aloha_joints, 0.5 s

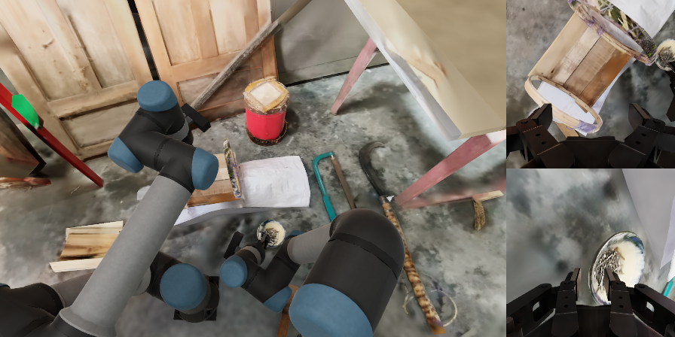R joints -124 -82 154 -165 -127 -5, 177 6 35, 52 -30 -80, 69 -40 60, 28. L joints -204 -120 114 -90 -90 18, 330 229 350, 9 -4 -100, -67 -74 -3, 85. Camera -156 16 1087, 53 3 -85, 2 -100 -2
[-3.559, -2.090, 1.989, -1.565, -1.574, 0.316, 1.00, -2.166, -1.435, 2.679, -2.874, -2.212, -0.090, 0.33]

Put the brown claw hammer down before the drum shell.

[-3.559, -2.090, 1.989, -1.565, -1.574, 0.316, 1.00, -2.132, -1.519, 2.661, -2.739, -2.209, -0.046, 0.33]
